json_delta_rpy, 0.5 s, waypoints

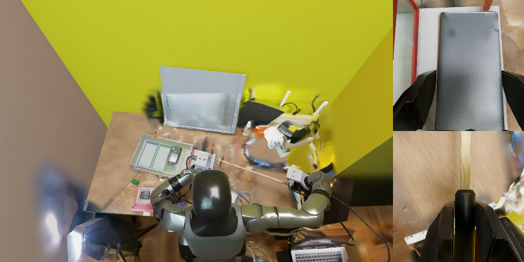R 160 -373 111, 15 31 -94, 90 -44 0, 18. L 287 27 43, 58 -17 -80, -30 -95 -1, 66. Camera -143 41 1156, 50 1 -87, -3 -100 -2

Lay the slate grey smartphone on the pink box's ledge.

{"right": {"position": {"x": 0.0, "y": -0.1, "z": -0.2}, "rotation": {"roll": 0.0, "pitch": -0.1, "yaw": -0.1}, "grip": 0.00}, "left": {"position": {"x": -6.9, "y": 16.5, "z": 86.6}, "rotation": {"roll": -4.6, "pitch": -10.7, "yaw": -8.9}, "grip": 0.31}}
